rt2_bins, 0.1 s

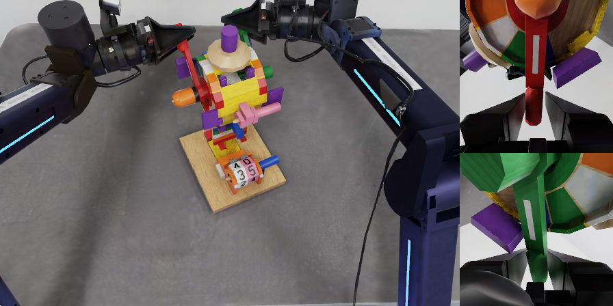R 521 -8 290, 18 97 -15, -58 22 78, 21. L 478 63 298, 41 -91 -1, 54 25 -81, 22. Camera 8 -2 700, 51 -2 -86, 0 -100 2

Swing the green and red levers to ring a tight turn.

0 129 128 127 128 130 128 193 129 129 127 127 130 128 195
